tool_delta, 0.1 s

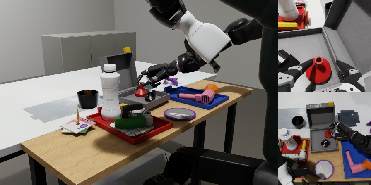R 6 283 1049, -72 53 -45, -57 -9 81, 37, tips 21 64 204, 17 122 202, 3 69 135, -20 76 137, -43 84 138. L 198 151 766, 27 74 62, 67 32 -67, 59, tips 5 75 186, 9 154 181, 20 97 133, 42 104 129, 65 111 125. Camera 349, 0 29 96, 100 0 0

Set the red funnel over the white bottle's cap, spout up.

R498496503502499500497t500500500i500501500l500500500 L500500500500500500504t500500500l500500500
